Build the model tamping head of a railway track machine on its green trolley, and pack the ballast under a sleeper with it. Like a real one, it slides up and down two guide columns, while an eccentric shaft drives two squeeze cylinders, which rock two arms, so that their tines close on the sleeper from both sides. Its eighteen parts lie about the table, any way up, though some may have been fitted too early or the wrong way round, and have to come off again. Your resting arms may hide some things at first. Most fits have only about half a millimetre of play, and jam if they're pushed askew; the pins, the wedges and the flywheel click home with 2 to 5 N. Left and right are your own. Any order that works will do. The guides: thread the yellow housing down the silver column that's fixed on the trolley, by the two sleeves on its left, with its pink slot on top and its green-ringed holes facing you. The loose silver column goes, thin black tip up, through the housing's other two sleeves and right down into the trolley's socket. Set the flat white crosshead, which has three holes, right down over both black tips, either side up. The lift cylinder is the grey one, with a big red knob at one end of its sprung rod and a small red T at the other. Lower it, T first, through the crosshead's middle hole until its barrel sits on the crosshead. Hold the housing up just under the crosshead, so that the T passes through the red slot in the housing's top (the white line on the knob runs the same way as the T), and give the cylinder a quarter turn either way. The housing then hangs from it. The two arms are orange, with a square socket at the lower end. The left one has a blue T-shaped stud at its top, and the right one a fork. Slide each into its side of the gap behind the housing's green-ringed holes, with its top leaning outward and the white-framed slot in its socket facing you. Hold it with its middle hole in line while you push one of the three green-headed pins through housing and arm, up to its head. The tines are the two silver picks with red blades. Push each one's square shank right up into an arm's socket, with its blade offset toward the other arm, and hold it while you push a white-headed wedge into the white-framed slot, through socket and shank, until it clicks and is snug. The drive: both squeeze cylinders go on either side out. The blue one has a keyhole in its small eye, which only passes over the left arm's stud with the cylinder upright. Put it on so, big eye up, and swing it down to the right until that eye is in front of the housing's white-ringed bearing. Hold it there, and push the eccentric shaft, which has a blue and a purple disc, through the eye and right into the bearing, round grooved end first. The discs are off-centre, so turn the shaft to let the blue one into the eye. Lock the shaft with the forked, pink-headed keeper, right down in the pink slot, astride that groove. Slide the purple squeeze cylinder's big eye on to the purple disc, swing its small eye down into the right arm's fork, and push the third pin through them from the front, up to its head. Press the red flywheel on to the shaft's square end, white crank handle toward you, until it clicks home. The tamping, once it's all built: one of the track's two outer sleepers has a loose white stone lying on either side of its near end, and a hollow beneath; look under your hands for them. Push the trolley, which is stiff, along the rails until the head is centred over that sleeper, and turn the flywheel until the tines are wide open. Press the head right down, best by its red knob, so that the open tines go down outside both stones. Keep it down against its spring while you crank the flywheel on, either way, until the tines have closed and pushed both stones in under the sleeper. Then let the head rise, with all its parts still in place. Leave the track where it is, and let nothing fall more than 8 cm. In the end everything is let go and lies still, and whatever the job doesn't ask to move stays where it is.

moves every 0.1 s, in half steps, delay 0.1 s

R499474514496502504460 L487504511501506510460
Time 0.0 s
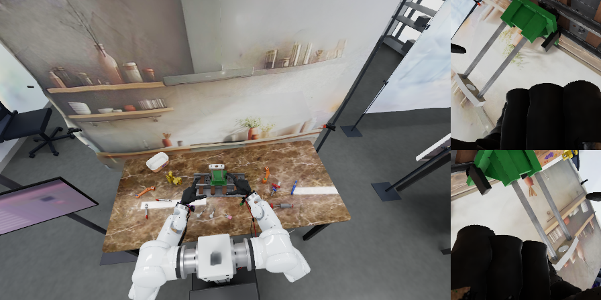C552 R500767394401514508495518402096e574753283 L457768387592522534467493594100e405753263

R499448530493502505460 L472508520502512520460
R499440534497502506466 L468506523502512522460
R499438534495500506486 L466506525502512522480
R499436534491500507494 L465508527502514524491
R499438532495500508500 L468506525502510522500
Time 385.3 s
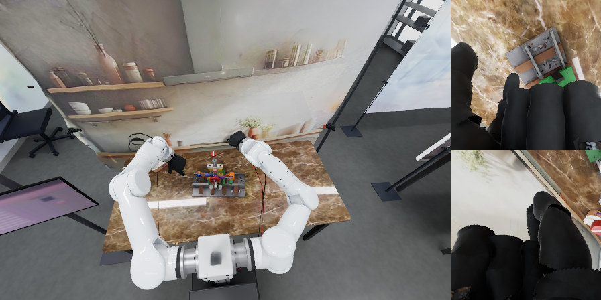C552 R510692413469594513523521405000e584705344 L419741406458591493588542520045e408653336

L517520514490468475500
L515524513490468477500e501534516
Re506490499 L519524514490470479500e505530516
Re508490497 L515526511490470481500
L519528512490468479500
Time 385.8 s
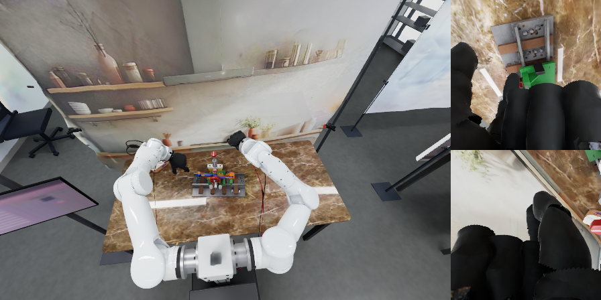C552 R510692413469594513523521405000e585705343 L424745410484596476587525542045e407661339

L521530510490468479500
L525532510492468479500
L527532510492468479500
L527532508492468479500
L527534508494468479500
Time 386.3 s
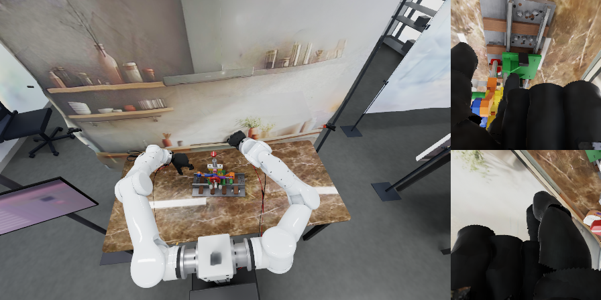C552 R510692413469594513523521405000e585704343 L431751414511594469575513565045e404667341

L527534508494468479500
L529536509492468479500
L533536509492468479500
L535538507492468479500
L537540507494466479500
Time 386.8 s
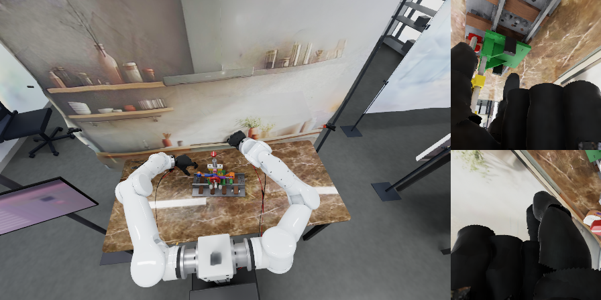C552 R510692413469594513523521405000e585704343 L438759418538588472554504584045e403671341

L539542508494466481500
L544544506494466481500
L547546508496466482500
L546546506495470484500
L542540504497476486500
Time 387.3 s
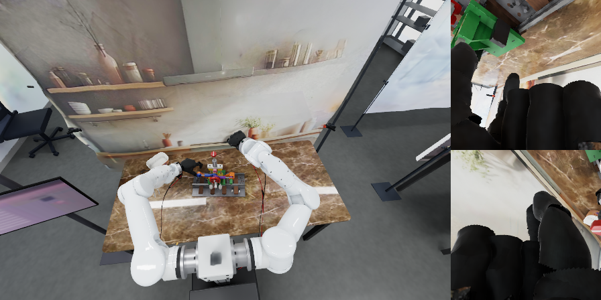C552 R510692413469594513523521405000e585704343 L448768422559579485525500597045e402676342

L536532503497480488500e498530504
Re506490499 L522520500497488494500e494520499
Re506490499 L516516499499490494500
L516514503499488494500
L518518500499488494500
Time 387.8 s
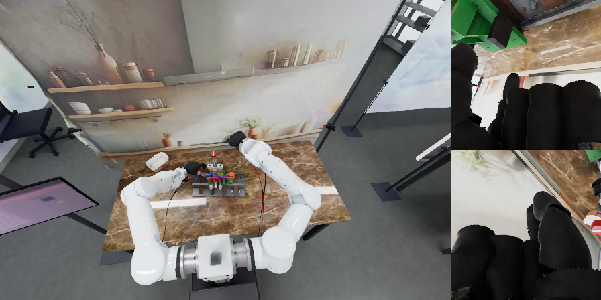C552 R510692413469594513523521405000e586703343 L454773423567574493511499599045e402682343

L516514501499492494500
L516514501498492496500
L514512501498492496500
L516512499498492496500
L512512501498494496500
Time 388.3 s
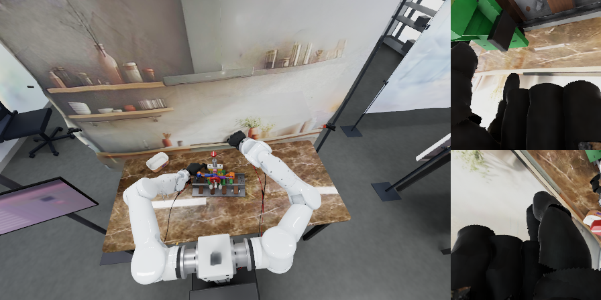C552 R510692413469594513523521405000e586703343 L457776424570572499502500600045e403685343

L508508499
L504502498
hold
hold
hold
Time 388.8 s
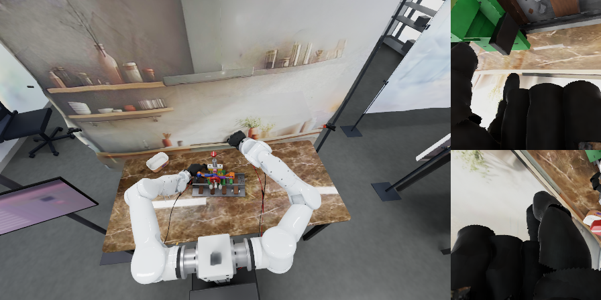C552 R510692413469594513523521405000e586703343 L458777424571570499501500600045e404686344

hold
L510516505
L515530507
L516536501
L512530499
L510524501
L510522501502502500500
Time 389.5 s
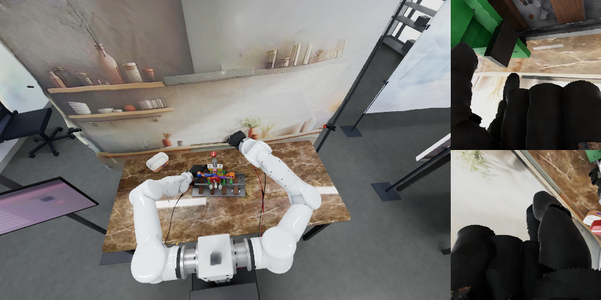C552 R510692413469594513523521405000e586703343 L461783425571571500500500600045e407691345

L508520501
L506514499
L506512499
L508514499
L508518497
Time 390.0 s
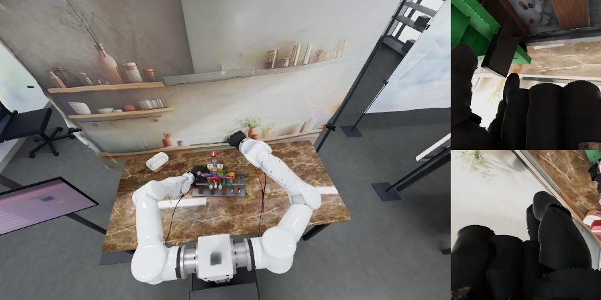C552 R510692413469594513523521405000e586703343 L463786426571571500501499600045e409694345

L506514497
L504508498
hold
hold
hold
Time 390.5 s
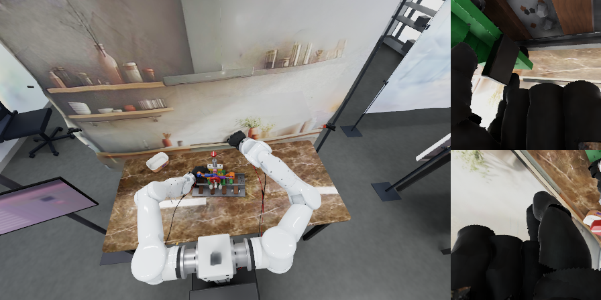C552 R510692413469594513523521405000e586703343 L464788426571571500501499600045e410696345

L500504498498500500460
L500504498498500500460
L498504498498500500478
L498504498498500500478
L498504498500500500478
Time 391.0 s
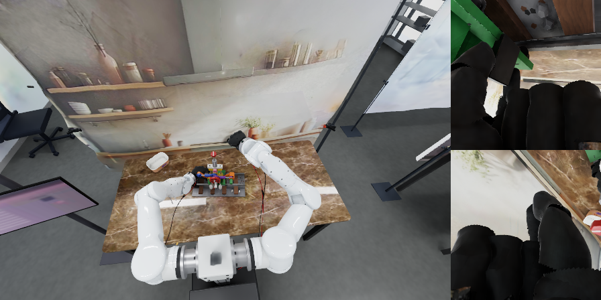C552 R510692413469594513523521405000e586703343 L464788426571570499501500600026e410696345

L498504498
L498504498
L498504498
L498504498
L498504498
L498504498
L498504498
L508504497
L516504497
L532504497
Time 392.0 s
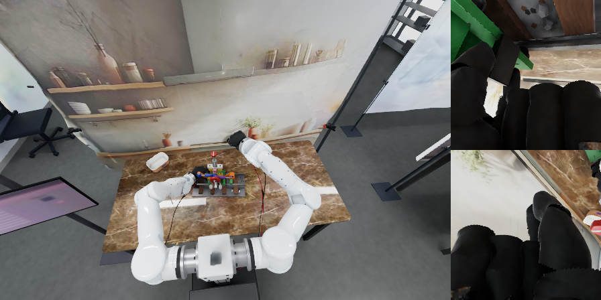C552 R510692413469594513523521405000e586703343 L464788426571570500501499600026e410697346

L544504498
L551504497
L550504499
L548504498
L548504498
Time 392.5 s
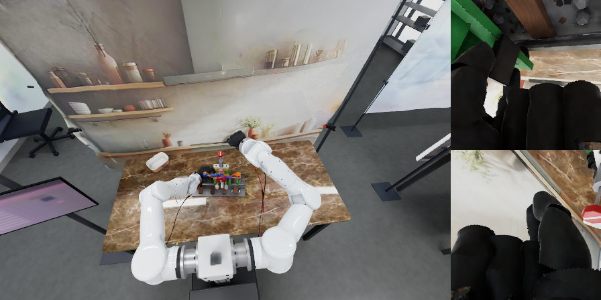C552 R510692413469594513523521405000e586703343 L475788426571570500501499600026e415697347

L546504498
L546504498
L546504498e514514501
L546504498e514516499
L542504500
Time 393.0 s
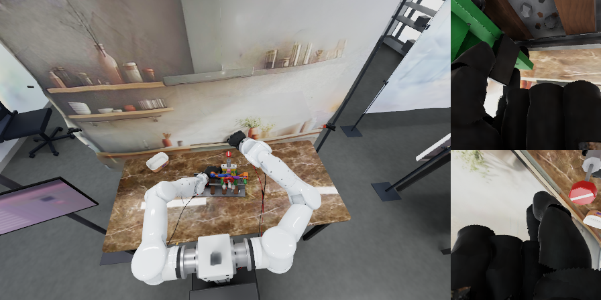C552 R510692413469594513523521405000e586703343 L486788425571570500501499600026e420699348

L536504499
L528504499
L514504499
L512504499
L514504499
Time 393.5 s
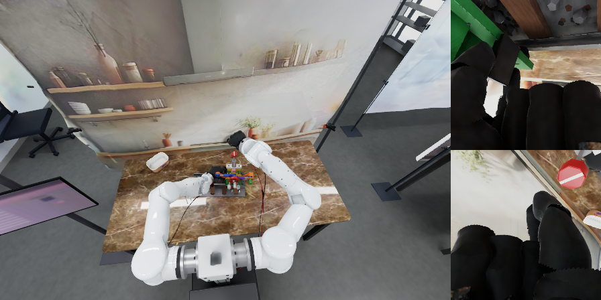C552 R510692413469594513523521405000e586703343 L493788425571570500501499600026e423701348

L516506499
L514506499
L514504499
L512504499
L506506501
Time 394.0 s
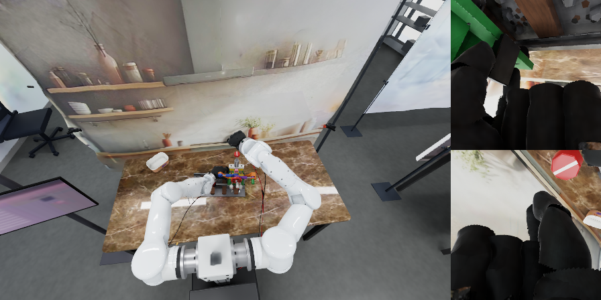C552 R510692413469594513523521405000e586703343 L497788425572570500501499600026e426702348

L502506500
L498504500
L496504500
L496506500
L496504500
L496504500
L496504500
L492504499
L490504499
L490504499
L490504499
L492504499
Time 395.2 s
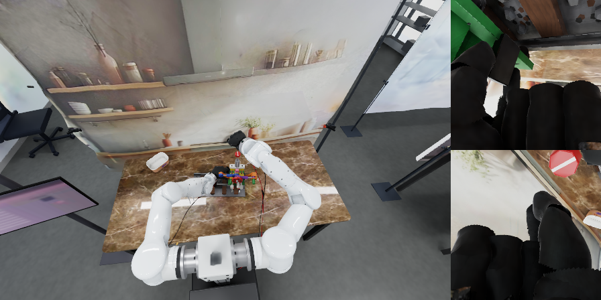C552 R510692413469594513523521405000e586703343 L498788425572570500501499600025e426702348

L492504499
L492504499
L492504499
L492504499
L492506499
L494504499498500502518
L494504501498500502518
L494504501500500502516
L496502502
L496504500
L498504498
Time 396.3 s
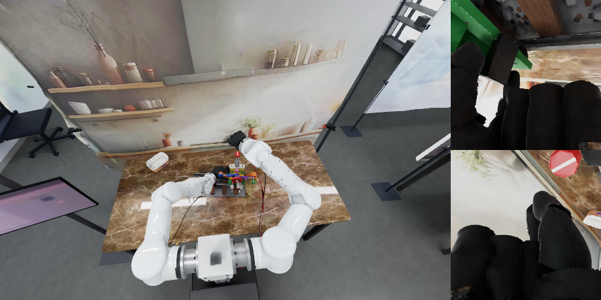C552 R510692413469594513523521405000e586703343 L498788426571570500501500600037e426702348

L498504498
L498504498
L498504498
L498504498
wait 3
R502514500 L472488499
R504524500502500498500 L448480499
R504528500 L443476507
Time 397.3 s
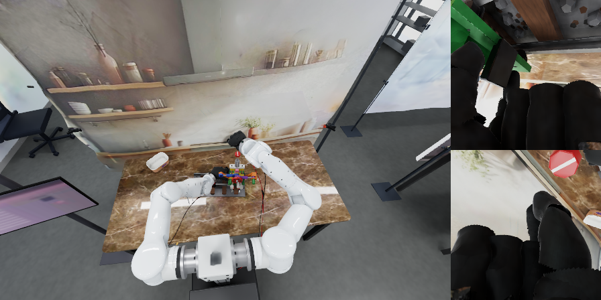C552 R510693413469594514523522405000e587703342 L495788424571570499502500600037e424701348

R500516498 L462472501504502500500
R500506498 L474470496506504503500
R502502500 L476470496504504502500
L480474498504504500500
L484478499
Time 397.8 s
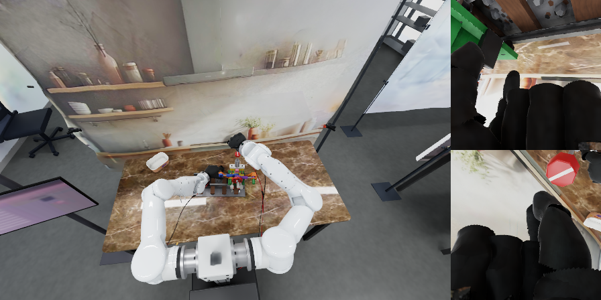C552 R510695413470594514523522405000e588704341 L487782423570571499504497600037e417694348

L486484499504502500500
L488484501
L488484501
L488484501502502502500
L488486501e482492496
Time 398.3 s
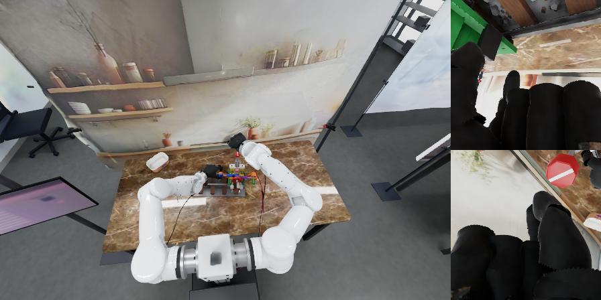C552 R510696413470594514523522405000e588704341 L484779423570571499506496600037e415691347

L492490501e484498497
L498492504
hold
hold
L485474493506504501494
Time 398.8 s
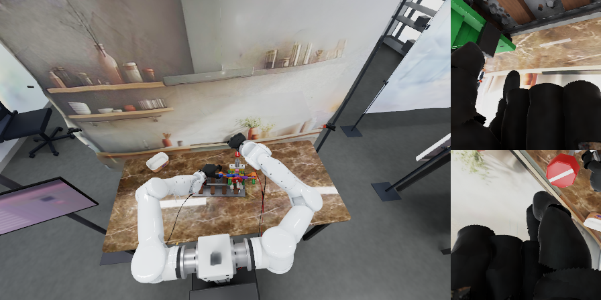C552 R510696413470594514523522405000e588705341 L483778423569572499507495600037e412689347

L469448485512510503494
L457432484514512503500
L472456494510506501500
L475458490510506503500
L472448479514512505500
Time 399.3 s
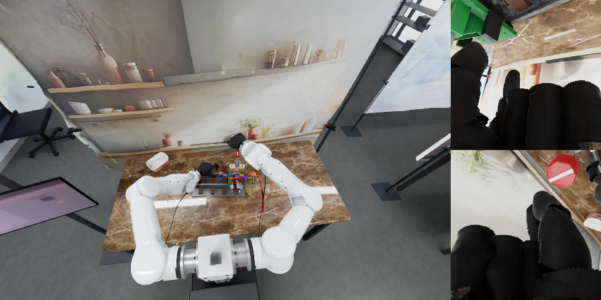C552 R510696413470594514523522405000e588705341 L477768419568573500514487598034e406681344

L461432482516514505500e452452472
L464432479518516506500e453456468
L466430477518516506500
L470432477518516506500
L472432475522518506500
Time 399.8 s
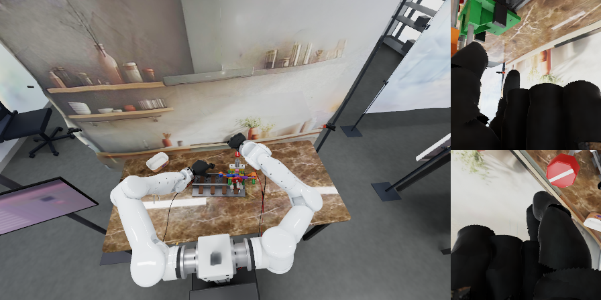C552 R510696413470594514523522405000e588705341 L470753413564577501529475592034e397671338

L476432472523520508500
L482450480516514505500
L490450479518516506500e476476472
L493448469523522508500e475476468
L501442470527524508500
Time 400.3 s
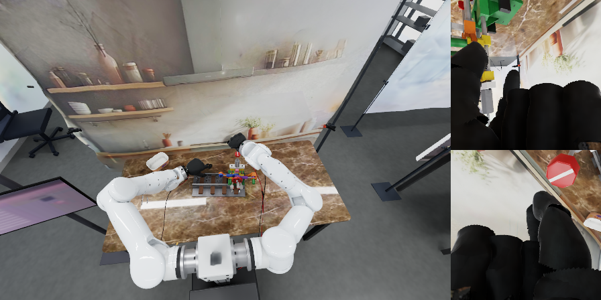C552 R510696413470594514523522405000e588705341 L466741405559581504547462580034e392662331

L509450469527524508500
L519462468527526508500
L527470468527526508500
L539482471527524510500
L549490470527526510500
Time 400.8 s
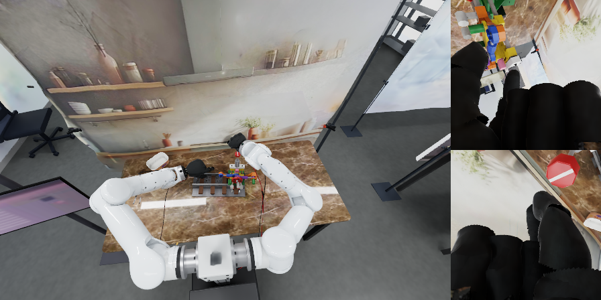C552 R510696413470594514523522405000e588705341 L470731397554584511566450556034e391657328

L561498469525526508500e519500516
L567504470525526508500e522506520
L546506480514516505500
L546512482512514505500
L556518483518518506500
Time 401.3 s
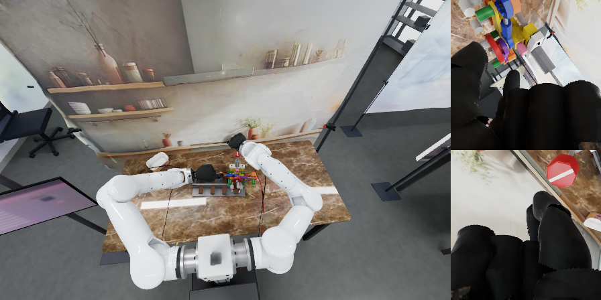C552 R510696413470594514523522405000e588705341 L483732391550585518579447532034e396656331

L560520479518518506500
L562522483516516505500
L564528484514516505500
L564528484514516505500e536522527
L541518492510508503500e520518518
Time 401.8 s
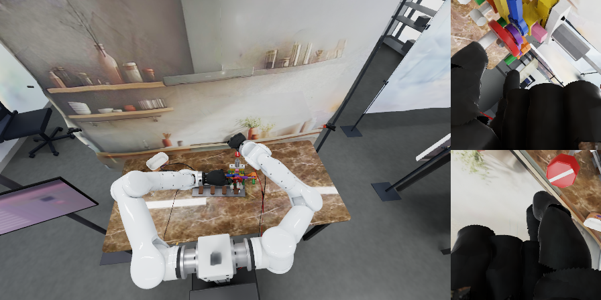C552 R510696413470594514523522405000e588705341 L497738387549584523585448512034e406659338

L535514495506506501500
L533516495506506503500
L533516493506506503500
L527510494506506503500
L520508498504504502500
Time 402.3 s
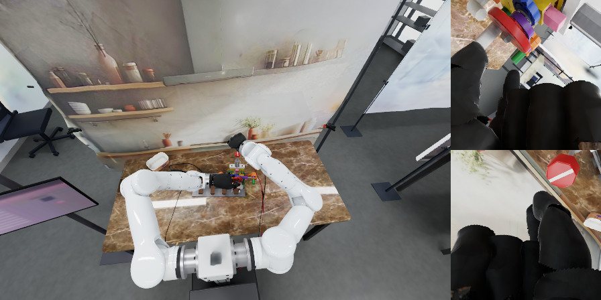C552 R510696413470594514523522405000e588705341 L505742385548584525586449504034e411662341

L518506500504504500500
L516506497
L516506497502502500500
L514506497502502502500
L514506497504504500500
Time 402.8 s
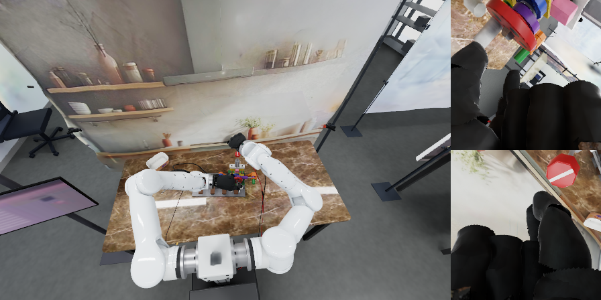C552 R510696413470594514523522405000e588705341 L509744384548584526587450501034e414663343

L510502499
L504500500
hold
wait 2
L506518503
L509532507
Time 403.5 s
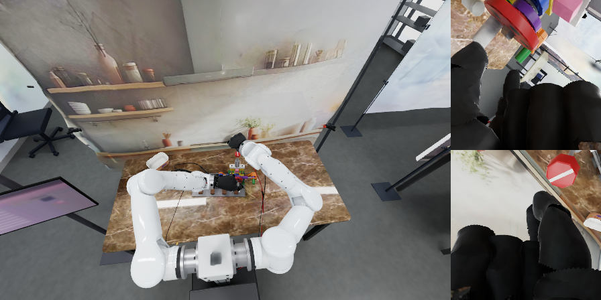C552 R510696413470594514523522405000e588705341 L511745384548583527587450498034e416664343

L510534505
L508528505
L506526505
L504524504
L504520502
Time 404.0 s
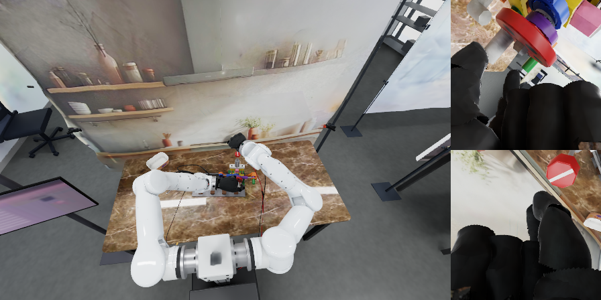C552 R510696413470594514523522405000e588705341 L513751386549583526587450498034e419670346

L502514502
L502512502
L502514502
L504516502
L502514502
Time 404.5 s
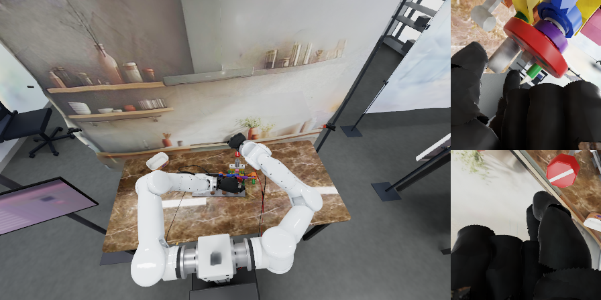C552 R510696413470594514523522405000e588705341 L514755386549583526587450498034e420672347

L500508502
L498504500
hold
hold
L498502500500502502468
L498504500500502504468
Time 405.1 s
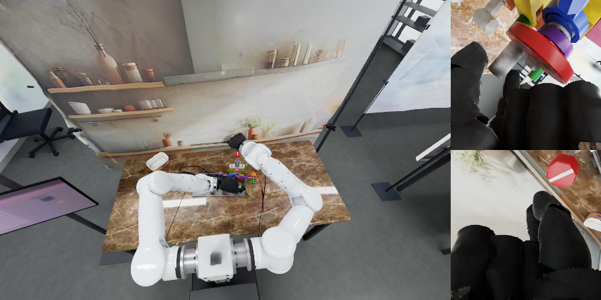C552 R510696413470594514523522405000e588705341 L514756386549583526587450498024e420674347

L498502502500500502489
L498502502500500502489
L498502502500500500489
hold
hold
hold
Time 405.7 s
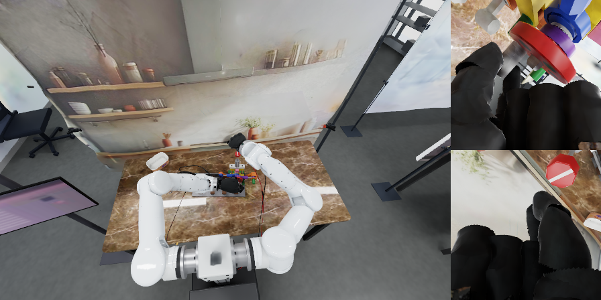C552 R510696413470594514523522405000e588705341 L514756386548584526587451498015e421673347

hold
R498504500 L508496501
R498510500498502500500 L516492499
R500514500 L522484500
R498514498 L520478500
R498514498 L516472499
R498514500 L512470499
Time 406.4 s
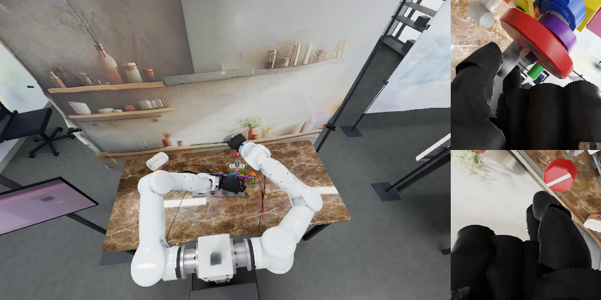C552 R510698413470594514522521405000e588705341 L517754386548584525587451498015e422672347

R500514500 L506468501
R500514500500500502500 L502468502
R500512500 L494468503
R500512500 L490470503
R498506500 L492480503
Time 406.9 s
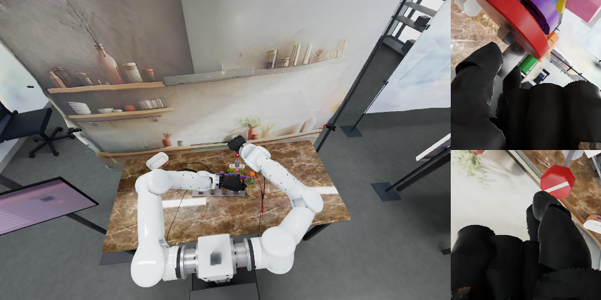C552 R510701413469594514522521405000e589707340 L517748386548584525587451497015e421668346

R498508500 L490484505
R498508500 L488486503
R498510498 L486488503
R500510498 L484492503
R500510500 L484494503
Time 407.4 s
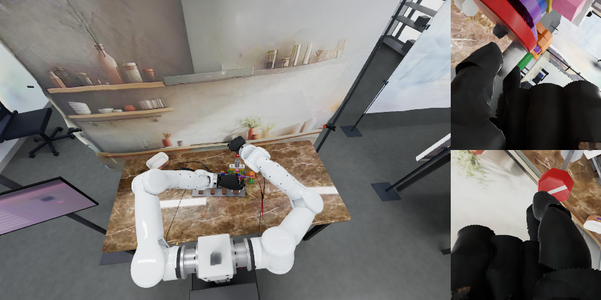C552 R510702413469594514522522405000e589707339 L514745386548584525587451498014e419666345

R500510500 L484494503
R500506500 L486496503
R498504500 L492498503e486502497
L496498502
hold
